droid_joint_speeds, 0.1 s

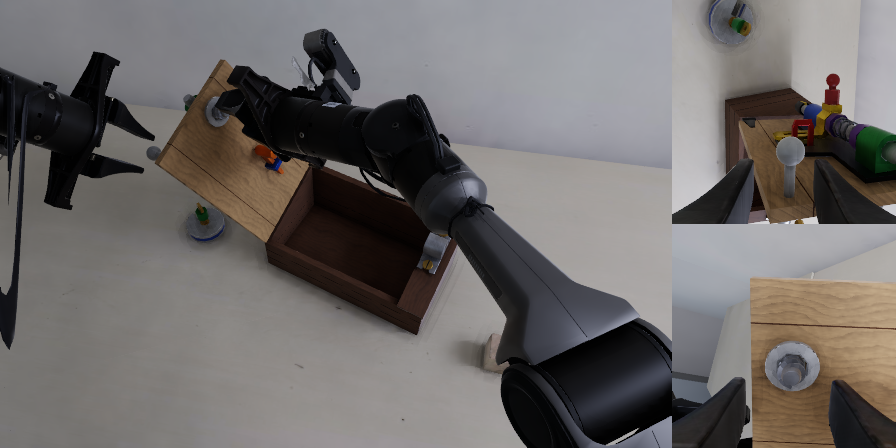R joints 35 122 -108 70 32 -8, 441 136 290, 38 87 -32, 21 -42 -88, 43. L joints 5 88 -78 -27 60 -61, 380 250 270, 48 -36 -80, 82 -15 56, 33. Camera 9 -63 697, 59 12 -80, 20 -98 0

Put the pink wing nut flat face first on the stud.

[-0.45, -0.28, 0.28, -0.83, 0.29, 0.13, 0.58, 0.00, 0.00, 0.00, 0.00, 0.00, 0.00, 0.66]
